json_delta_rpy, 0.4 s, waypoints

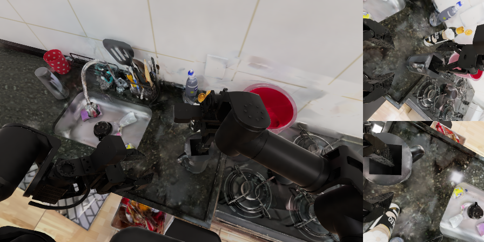R 425 35 175, -8 22 -97, 93 37 1, 59. L 265 149 250, 48 -43 -77, -67 -74 0, 54. Camera 163 8 815, 44 14 -89, 31 -95 0

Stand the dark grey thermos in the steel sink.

{"right": {"position": {"x": 0.0, "y": 0.1, "z": 12.3}, "rotation": {"roll": 0.0, "pitch": -0.1, "yaw": 0.0}, "grip": 0.64}, "left": {"position": {"x": 0.1, "y": 0.0, "z": 0.1}, "rotation": {"roll": 0.1, "pitch": -0.1, "yaw": 0.0}, "grip": 0.58}}
